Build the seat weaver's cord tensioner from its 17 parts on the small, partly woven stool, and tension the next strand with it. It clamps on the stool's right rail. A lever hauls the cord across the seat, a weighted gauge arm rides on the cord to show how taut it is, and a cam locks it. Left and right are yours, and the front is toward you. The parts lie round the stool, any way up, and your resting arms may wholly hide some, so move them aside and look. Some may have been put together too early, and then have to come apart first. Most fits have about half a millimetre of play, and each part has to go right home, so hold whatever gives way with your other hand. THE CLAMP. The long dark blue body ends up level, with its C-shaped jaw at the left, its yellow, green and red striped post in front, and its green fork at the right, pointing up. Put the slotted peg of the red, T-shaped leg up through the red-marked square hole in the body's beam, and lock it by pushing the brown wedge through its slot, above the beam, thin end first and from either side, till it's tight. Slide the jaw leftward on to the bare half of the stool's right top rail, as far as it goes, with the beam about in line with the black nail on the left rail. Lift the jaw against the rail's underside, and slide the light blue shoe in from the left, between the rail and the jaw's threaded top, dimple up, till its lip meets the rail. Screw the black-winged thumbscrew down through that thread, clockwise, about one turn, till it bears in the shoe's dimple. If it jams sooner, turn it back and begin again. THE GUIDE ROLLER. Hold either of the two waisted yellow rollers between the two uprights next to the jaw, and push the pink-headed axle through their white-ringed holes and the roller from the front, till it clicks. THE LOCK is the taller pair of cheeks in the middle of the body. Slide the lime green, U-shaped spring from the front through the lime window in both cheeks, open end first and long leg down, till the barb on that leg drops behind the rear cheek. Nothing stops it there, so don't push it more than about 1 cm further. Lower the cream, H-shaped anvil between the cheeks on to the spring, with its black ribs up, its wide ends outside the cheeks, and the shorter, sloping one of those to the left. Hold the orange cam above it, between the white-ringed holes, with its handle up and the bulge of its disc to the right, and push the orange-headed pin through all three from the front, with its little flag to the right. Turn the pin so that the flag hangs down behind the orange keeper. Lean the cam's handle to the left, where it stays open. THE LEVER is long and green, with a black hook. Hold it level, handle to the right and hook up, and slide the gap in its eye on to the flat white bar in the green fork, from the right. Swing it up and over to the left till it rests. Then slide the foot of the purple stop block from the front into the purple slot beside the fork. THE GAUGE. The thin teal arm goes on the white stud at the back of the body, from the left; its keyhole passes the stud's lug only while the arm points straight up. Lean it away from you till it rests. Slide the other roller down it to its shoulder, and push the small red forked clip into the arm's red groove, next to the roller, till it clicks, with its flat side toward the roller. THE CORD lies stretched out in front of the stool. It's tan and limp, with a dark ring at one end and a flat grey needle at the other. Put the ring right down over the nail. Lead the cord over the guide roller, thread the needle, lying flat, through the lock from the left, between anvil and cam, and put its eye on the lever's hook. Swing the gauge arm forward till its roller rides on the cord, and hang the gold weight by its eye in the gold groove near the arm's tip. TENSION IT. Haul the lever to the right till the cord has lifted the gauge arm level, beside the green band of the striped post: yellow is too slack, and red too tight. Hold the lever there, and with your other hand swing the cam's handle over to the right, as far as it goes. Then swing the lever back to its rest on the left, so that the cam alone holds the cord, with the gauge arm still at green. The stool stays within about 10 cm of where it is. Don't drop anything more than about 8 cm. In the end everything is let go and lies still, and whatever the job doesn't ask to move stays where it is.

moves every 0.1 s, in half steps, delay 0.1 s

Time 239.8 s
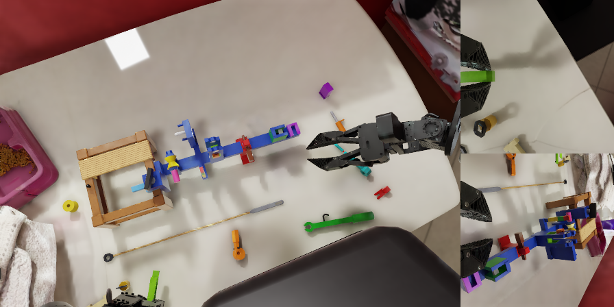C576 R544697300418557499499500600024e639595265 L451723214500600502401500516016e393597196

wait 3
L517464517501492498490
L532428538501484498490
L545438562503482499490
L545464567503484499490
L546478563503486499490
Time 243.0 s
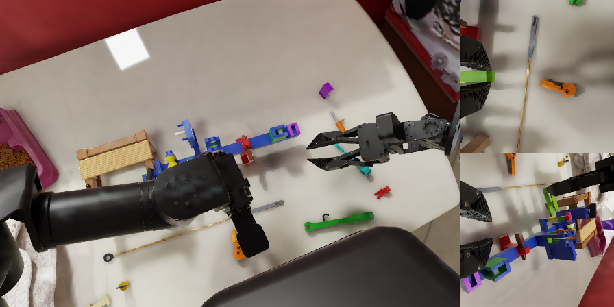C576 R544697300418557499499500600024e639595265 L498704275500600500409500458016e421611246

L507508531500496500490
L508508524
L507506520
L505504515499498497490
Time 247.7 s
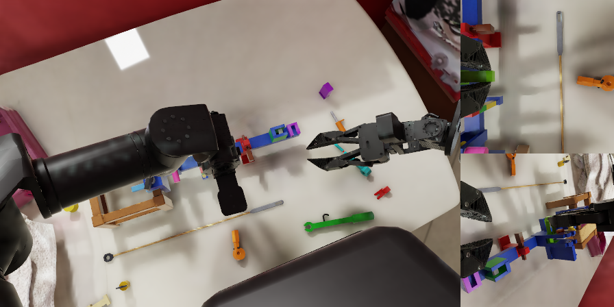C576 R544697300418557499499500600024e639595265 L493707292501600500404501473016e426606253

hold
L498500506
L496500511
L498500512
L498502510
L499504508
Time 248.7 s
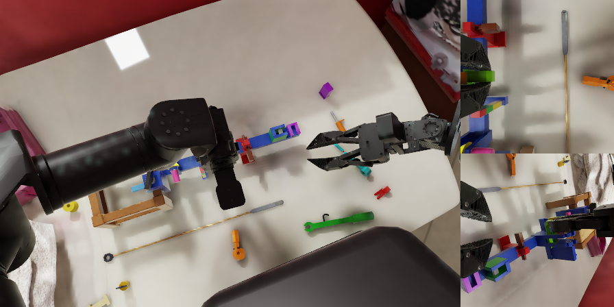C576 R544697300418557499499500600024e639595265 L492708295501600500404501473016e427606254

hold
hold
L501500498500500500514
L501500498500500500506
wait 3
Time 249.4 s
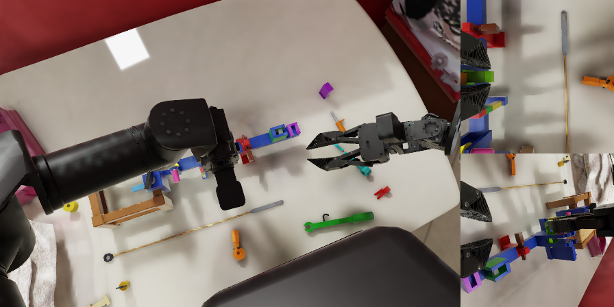C576 R544697300418557499499500600024e639595265 L492708295501600500404501473022e426605253

hold
L500480500
L497460501
L499436508
L499426508
L501452509
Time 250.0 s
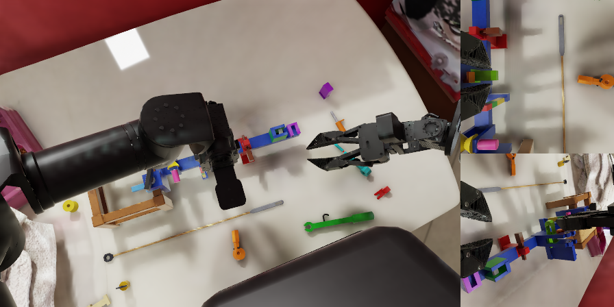C576 R544697300418557499499500600024e639595265 L492699294501600499404500473022e424603253

L499482508
L497496501
hold
hold
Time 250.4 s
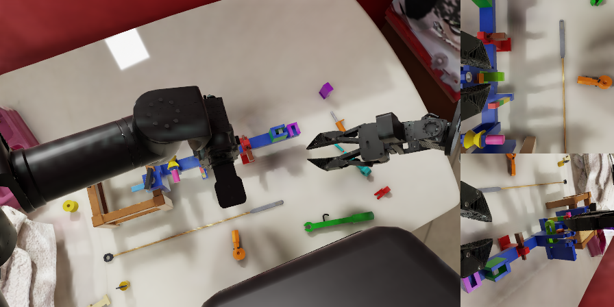C576 R544697300418557499499500600024e639595265 L492696295501600500404501473022e423600253

L499498504
hold
hold
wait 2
L484478481492512503511
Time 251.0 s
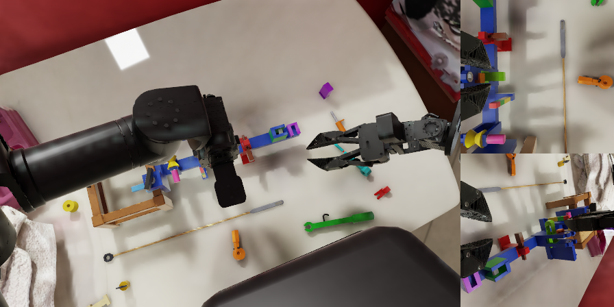C576 R544697300418557499499500600024e639595265 L492695295501600500404501473022e423600253

L468458462484524507511
L455472457484526507508
L452498452484526507500
L459510456487520506500
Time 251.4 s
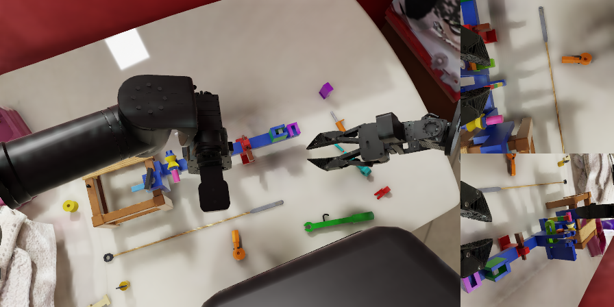C576 R544697300418557499499500600024e639595265 L486690287496599490401495489031e421596253

L461514457487518506500
L455518450486520508500
L457518451487520506500
L457518451487520506500
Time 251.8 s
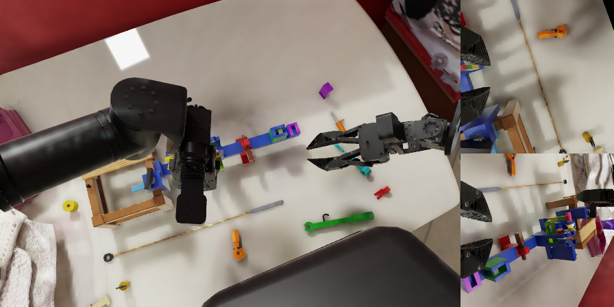C576 R544697300418557499499500600024e639595265 L477693276490598481401491506031e420595252

L454522448484522507500
L454522448484522507500
L456522449487520506500
L455524444487520506500
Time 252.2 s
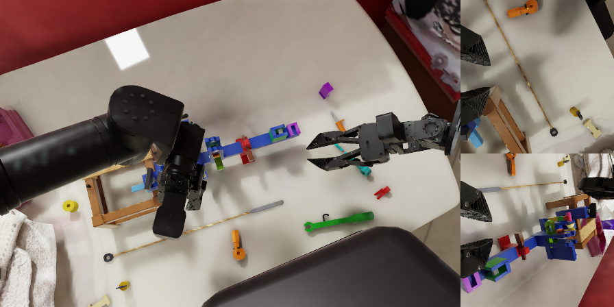C576 R544697300418557499499500600024e639595265 L468697267482595474403488522031e419596251

L456526442485520505500
L457526440483522504500
L454526441484522507500
L455526440484522507500
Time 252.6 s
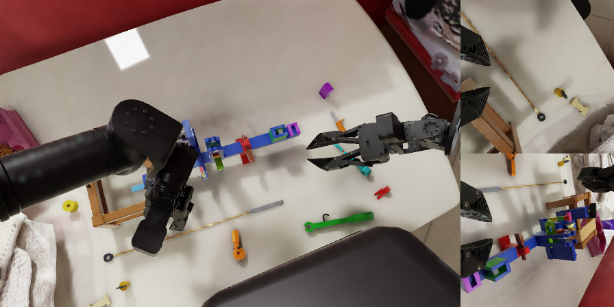C576 R544697300418557499499500600024e639595265 L459701257475592469408487536031e418598250

L457526440485522505500
L457528440485520505500
L457526440483520506500
L473516459488512504500
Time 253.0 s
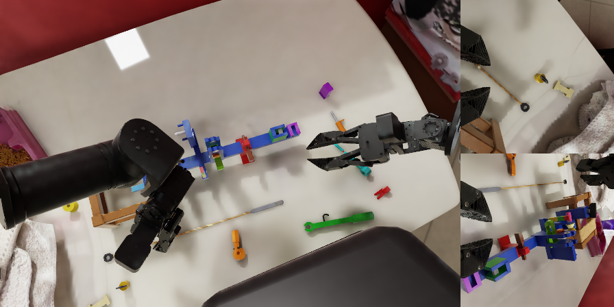C576 R544697300418557499499500600024e639595265 L449706245465586464416488553031e419601249

L474518462490512503500
L465524452488518504500
L455528438485522505500
L473518458490514503500
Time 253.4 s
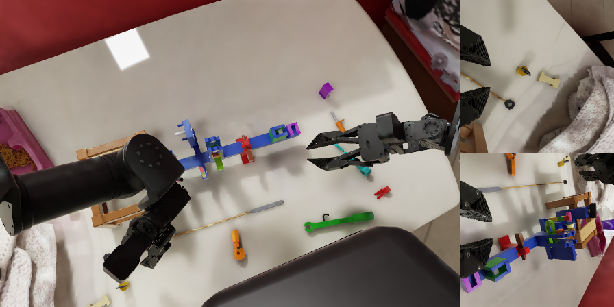C576 R544697300418557499499500600024e639595265 L443709239459583463422489562031e419604248

L475518458488512504500
L463522451485516505500
L457528438485520505500
L473518458490514503500
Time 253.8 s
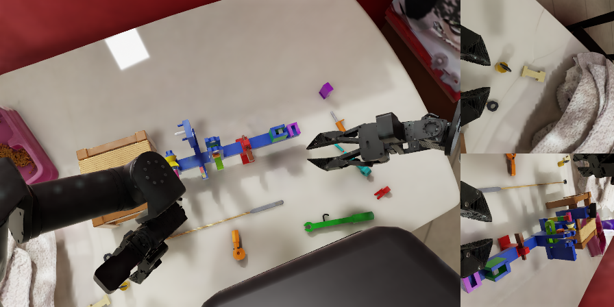C576 R544697300418557499499500600024e639595265 L434714230451578462431492572031e420609247

L474520456489512502500
L462526453488516504500
L460530444485518505500e514524497
L473520458489512502500e515512506
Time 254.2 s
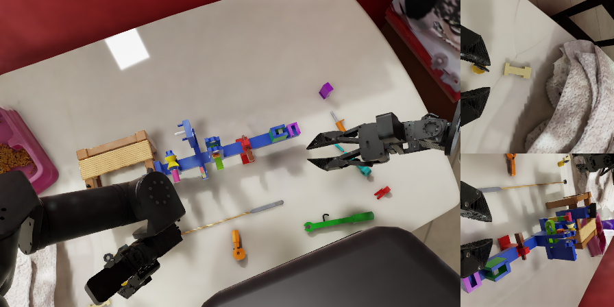C576 R544697300418557499499500600024e639595265 L429718223446575462438495578031e420613245

L478520472493510502500
L479522477495508502500
L482522474495506502500
L485518477496504500500
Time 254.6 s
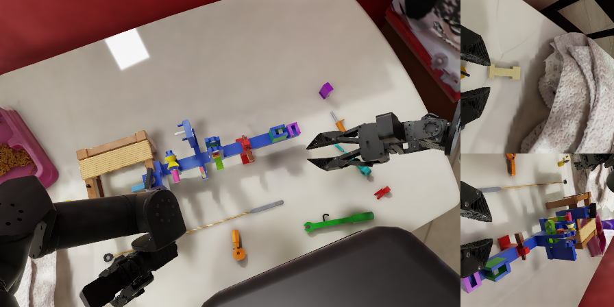C576 R544697300418557499499500600024e639595265 L424722218442572462443498582031e422616244

L488514480496504500500e513500511
L491512484e517496517
L489508496
L488508493497504501500
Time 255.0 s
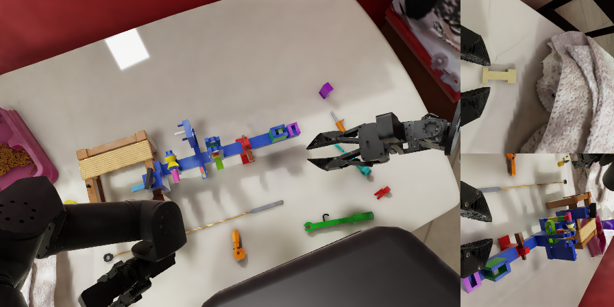C576 R544697300418557499499500600024e639595265 L421725214441571462445499583031e424617245

L491510490
L492510486497504501500
L496506488e513498511
L499502491e512496513
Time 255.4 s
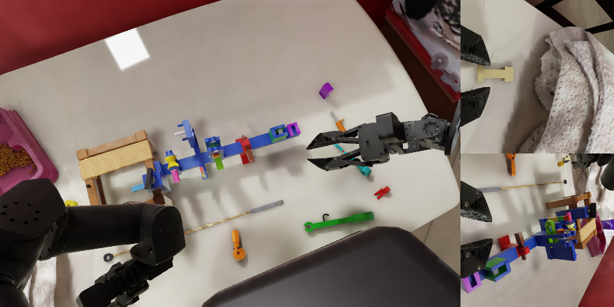C576 R544697300418557499499500600024e639595265 L420727213440571462446500584031e425617245

hold
hold
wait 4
L490518494
L480534486498498499500
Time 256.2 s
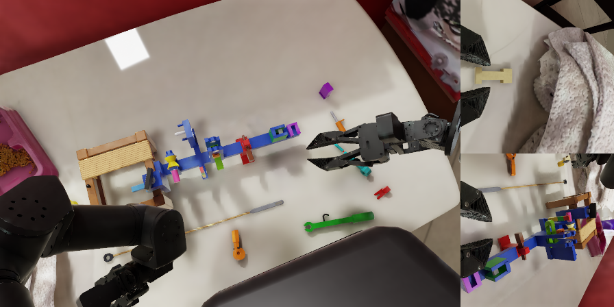C576 R544697300418557499499500600024e639595265 L418728213440571463447499585031e426618246

L481534478
L482526480
L483522483
L483520483e505508498
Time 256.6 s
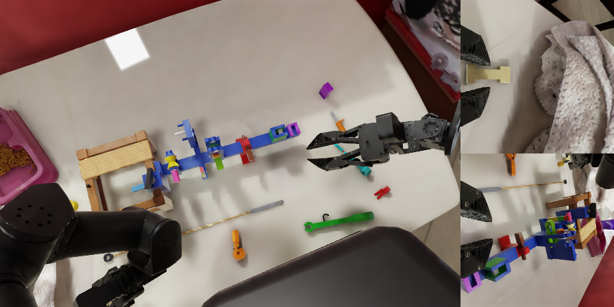C576 R544697300418557499499500600024e639595265 L415734211440571462447500584031e426620244

L491510486e506504502
L495502496
L499502502502500501468
L499502502502500501468
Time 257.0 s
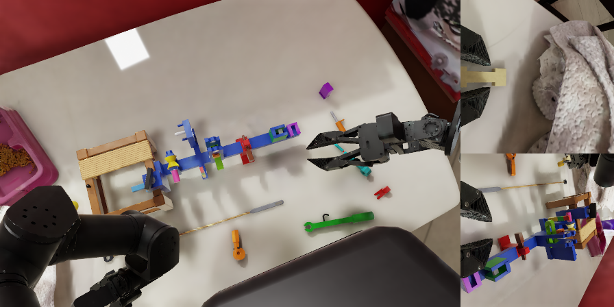C576 R544697300418557499499500600024e639595265 L413735209440570462446500584028e426621244

L501502498500500500477
L503504497500500500487
L503504497500500500487
L503504497500498500487
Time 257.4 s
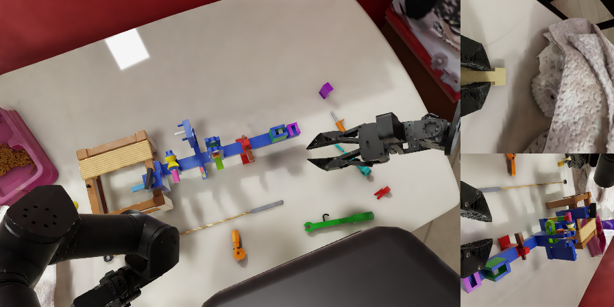C576 R544697300418557499499500600024e639595265 L413735209440570462447500585014e426620244

L503482497
L503462497
L497450501
L496450505
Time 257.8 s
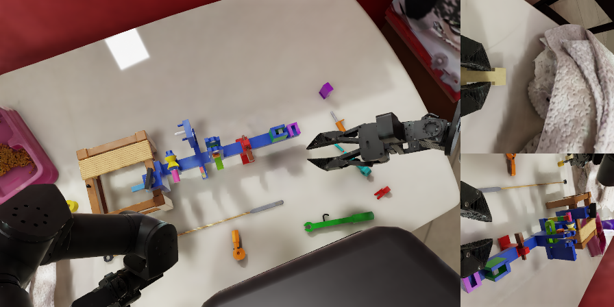C576 R544697300418557499499500600024e639595265 L414729208440570461446500584014e424618244

L495470502
L495488502
L496496500
L496498500
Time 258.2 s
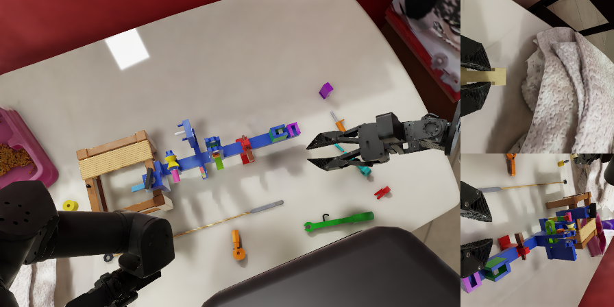C576 R544697300418557499499500600024e639595265 L414726209440570461446500584014e421614244

L496498499
L496498499
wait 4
R502478484499492508520 L515472510508502486490
R506454468497486514520 L531446519513504471490
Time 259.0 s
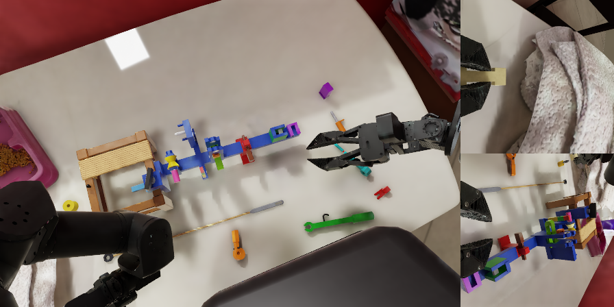C576 R543695298416554497496500600028e638596265 L414724208442572463447501585014e418611243

R503488454496484516515 L545452528517502468490
R492526443497482518506 L550470532516500470490
R487538446494486515500 L542484525511500476490
R483540450495488513500 L540488524513500477490
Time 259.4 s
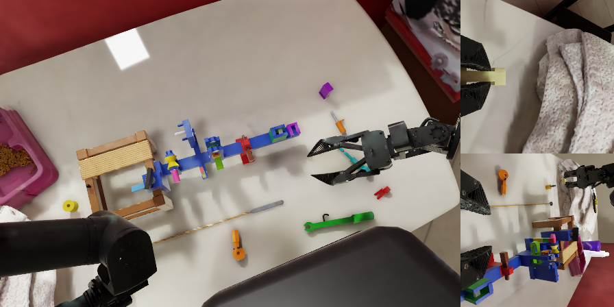C576 R542695289411544486484501599043e636602265 L422717213458586471448503585014e407600237

R479544449496486516500 L544490525514502475490
R479546445494486515500 L542488525511502476490e476466478
R475546448495486513500 L545490528511502476490e480468479
R471548448497486514500 L545490528514502475490
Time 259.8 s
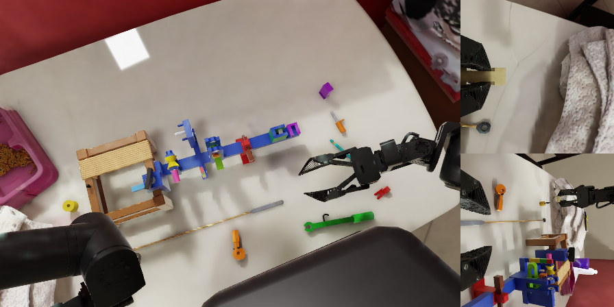C576 R538703280409534476474500597043e629615265 L431715218473594480450504587014e402595231

R467544451497488514500 L544492524511500476490
R459544456496492509500 L546492526511500476490
R450542463498496506500 L547492529514502475490
R451536466498496506500 L543492523511502476490
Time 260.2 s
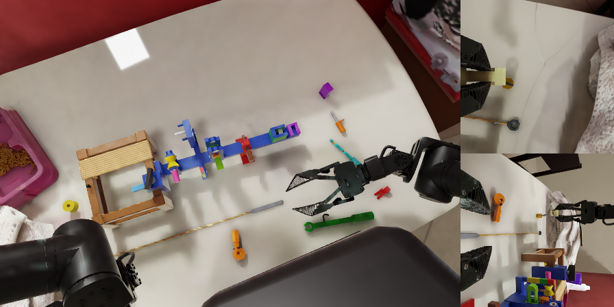C576 R530711272409527470468499595043e620627264 L440714224489599489452505588014e398590224

R471520480 L550492526513502473490
R490508492 L562492535517502468490
L540492518508500479490
L538492517508500479490
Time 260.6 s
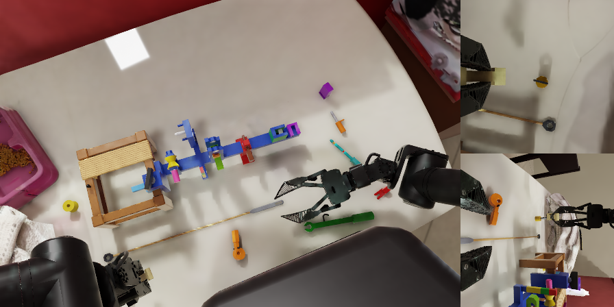C576 R527714269408525469467500595043e615632263 L449713229507600497454506589014e394587215

L555494534516502470490
L538494519510500480490
L537496516508500479490
L559494531514502469490
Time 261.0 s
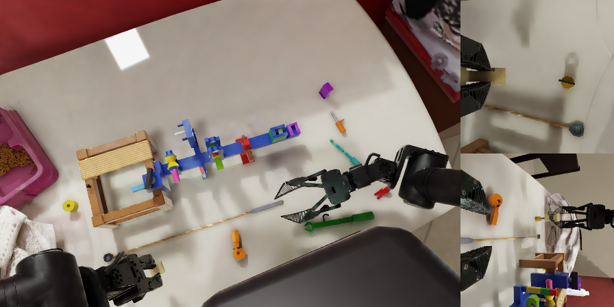C576 R527714269408525469467500595043e615632263 L459712235525597505457506590014e392586209

L536496518510500480490
L537498516507500481490e498502493
L558496529513502471490e501508496
L538500519510502480490
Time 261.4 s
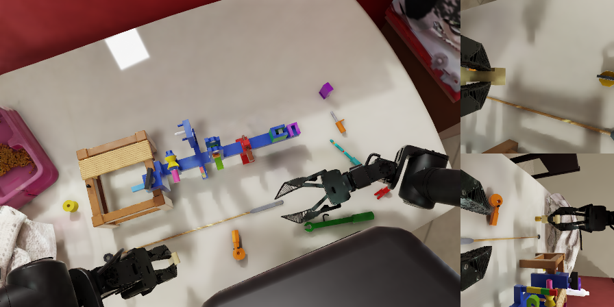C576 R527714269408525469467500595043e615632263 L468710240540591513458506591014e392587206

L536502512508502479490
L556496526513504471490
L538500517508502479490
L541502516508502479490
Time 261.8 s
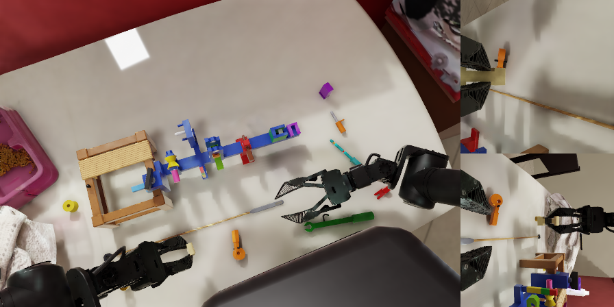C576 R527714269408525469467500595043e615632263 L477710245555582519460505592014e392590206

L558496529513504471490
L542500518508502479490
L541504516508502479490
L560496528513502471490
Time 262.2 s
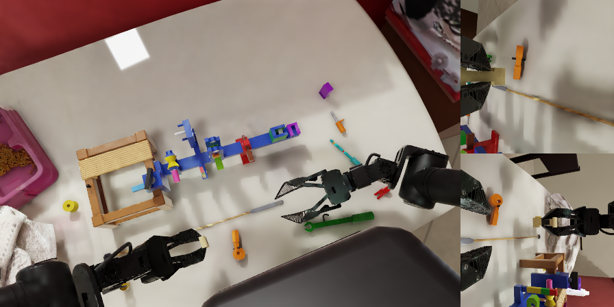C576 R527714269408525469467500595043e615632263 L485709250567570524462504593014e394596210

L543502517510502480490
L545504515508504479490
L558498527513504473490
L548502521510502480490
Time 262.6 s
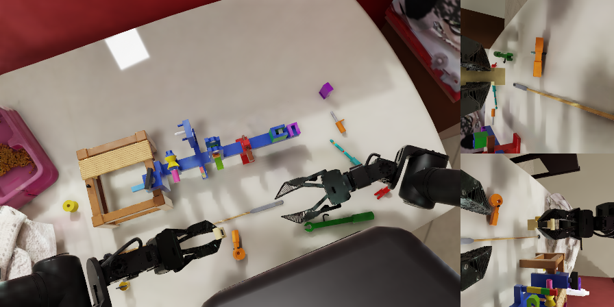C576 R527714269408525469467500595044e615632263 L497707257580552529465502594014e399605215

L547506516508502479490
L557502524512502475490
L554504521511504478490
L544510513506502485490
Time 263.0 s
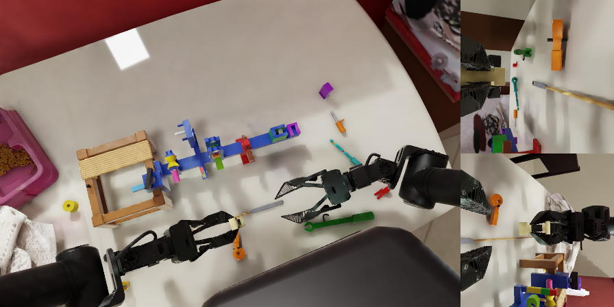C576 R527714269408525469467500595044e615632263 L506708261587538531466500594014e406616220

L538510513504500489490
L535508509504502491490
L529506509503502493490
L525504507502500494490
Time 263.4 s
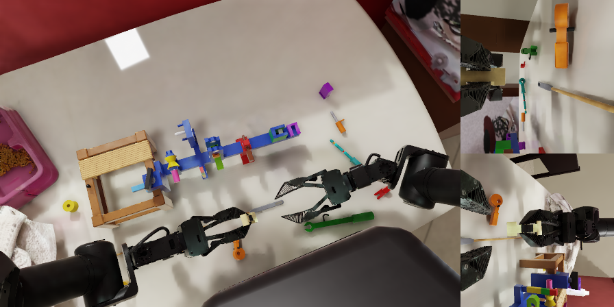C576 R527714269408525469467500595044e615632263 L512710264590531532467500594014e411623222

L522502504502500494490
L519500505
L518502505502500494490
L518502505
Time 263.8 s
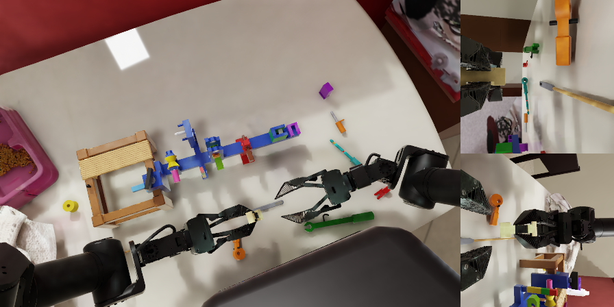C576 R527714269408525469467500595044e615632263 L515710265590528532466499594014e414626223

L518504503500502496490
L512498502
L506498500
L505498498
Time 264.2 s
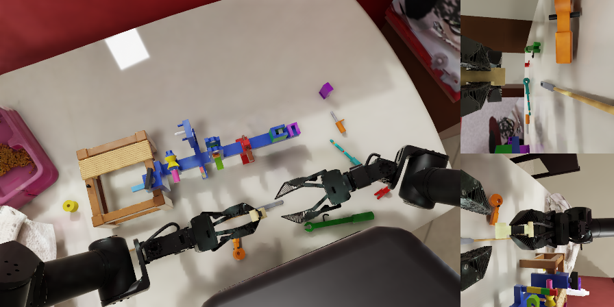C576 R527714269408525469467500595044e615632263 L517711266591527532467500594014e416628224

L505498498
L504496500
L504496500
L504498500
L503498499
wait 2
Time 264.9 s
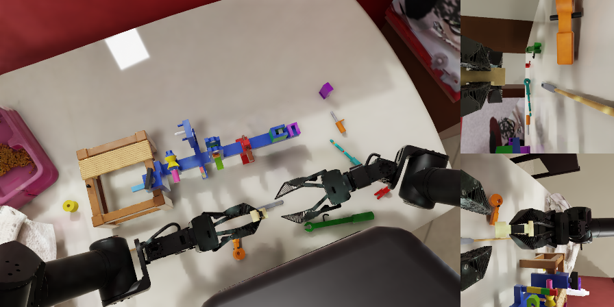C576 R527714269408525469467500595044e615632263 L518710266591527532467500594014e417628224

hold
R487502495
R476504491
R473502487
R476502491
R481502495
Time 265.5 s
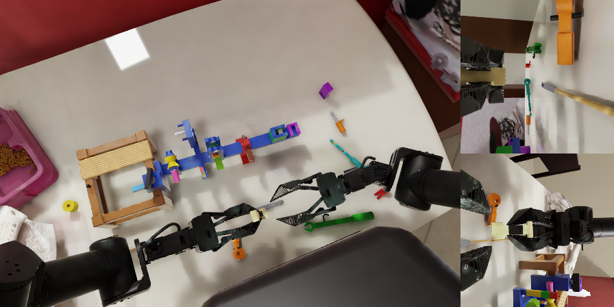C576 R523715267408525469468500595044e615633262 L518710266591526532467500594014e417628224

R480502497
R485500499
R486500497
R484502496
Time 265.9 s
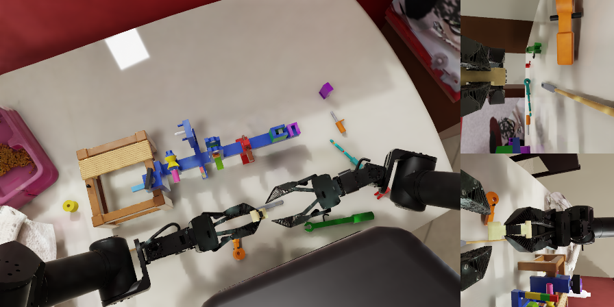C576 R521715267408525469468500595044e614634262 L518710266591527532467500594014e417628224

R482502495
R485500499
R492498499
R496498500
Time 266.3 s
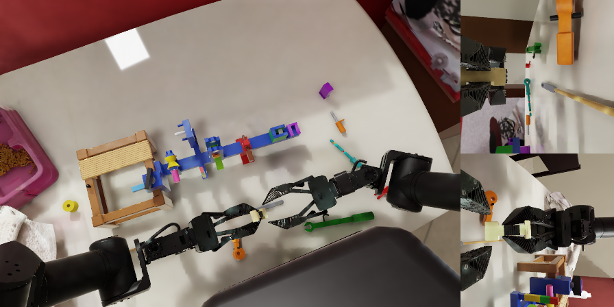C576 R519716266408525469468500595044e613634262 L518710265591527532467500594014e417628224

R497498501503498499460
R497500501503498499460
R497498503502500501466
R497498501500500500476
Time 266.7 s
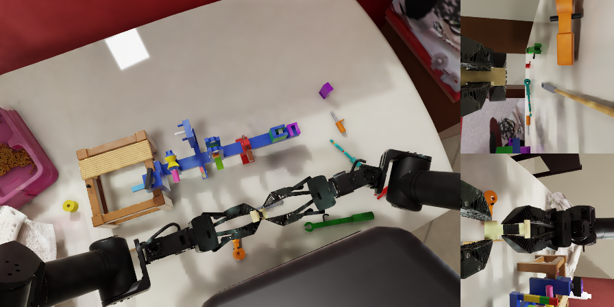C576 R519716266409526468467500594025e613634263 L518710265591526531467500595014e417628224

R497498501500500500476
R497498501500500500476
hold
hold
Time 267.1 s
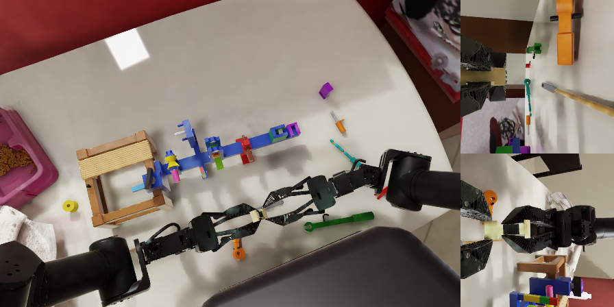C576 R519716266409526468467500594025e613634263 L517710265591526532467500594014e417628224

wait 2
L502500501500500500515
L502500501500500500515
L500500500500500500513
R503504499 L500500500500500500506
R503504499
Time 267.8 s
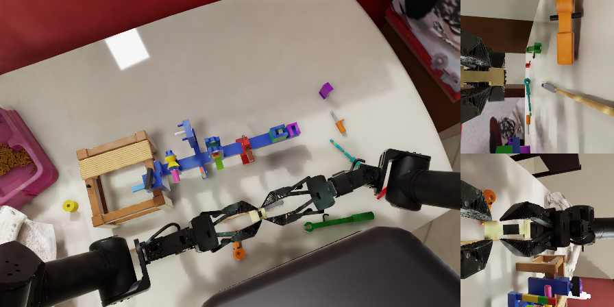C576 R518715266409526468467500594025e613634263 L517710266591526532467500594027e416628224

hold
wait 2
L478494491
L458488486
L459492489
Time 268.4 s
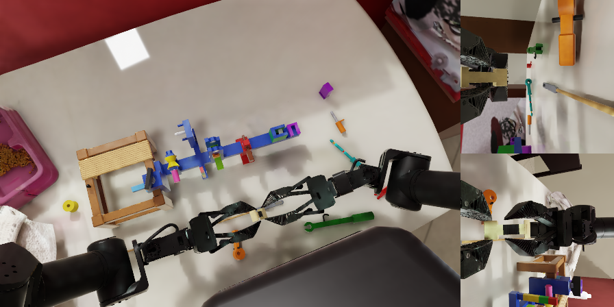C576 R518716266409526468467500594025e613634263 L515709265591526532467500594028e415627223

L469490490
L475484488
L472486489
L478488491
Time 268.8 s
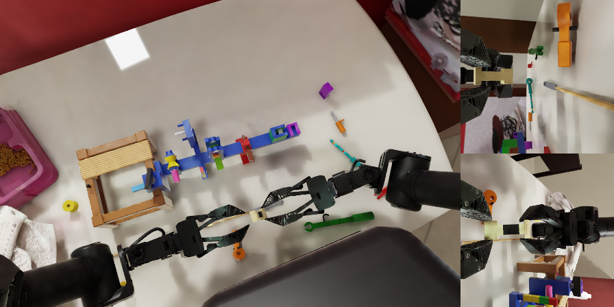C576 R518716266409526468467500594025e613634263 L509707262591526532467500594028e411624220

L483490494
L485492494
L485492494
L485494494
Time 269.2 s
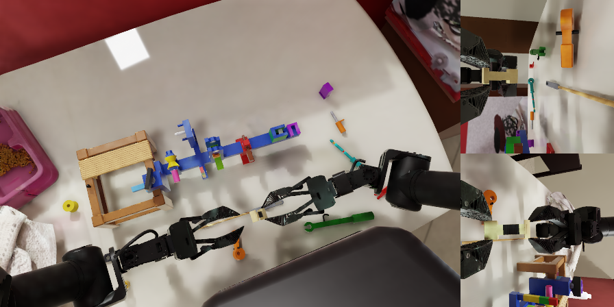C576 R518716266409526468467500594025e613634263 L506705262591526532467500594028e409622219

L485492494
L489494496
L494498498
hold
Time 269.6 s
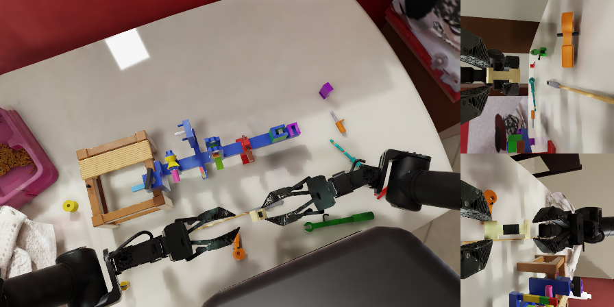C576 R518716266409526468467500594025e615632264 L504704261591526532467500594028e407620218

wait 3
R496472511505500493490 L493492495492494503509
R490444520508502484490 L488482493483488506509
R491426529510502485490 L487476495481488505507
R488434536514502480490 L491482496480486507500
